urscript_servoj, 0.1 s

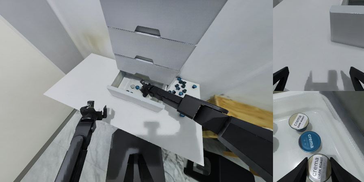R joints -31 21 66 -67 -31 -1 19, 597 -42 61, 58 48 -66, 72 -68 14, 35. L joints -30 -8 5 112 1 0 -26, 393 275 141, 84 9 -54, 1 -99 -15, 99. Torso joints 20. Base. Camera 214 24 655, 51 -3 -86, 0 -100 3
servoj([-0.5422, 0.3598, 1.1552, -1.1612, -0.5474, -0.0154, 0.3351]) # right
rq_move(165) # right
servoj([-0.5150, -0.1442, 0.0872, 1.9510, 0.0187, 0.0040, -0.4478]) # left
rq_move(2) # left
set_torso([0.020])
set_base([0.000, 0.000, 0.0000])

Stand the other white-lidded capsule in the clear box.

rq_move(124) # right
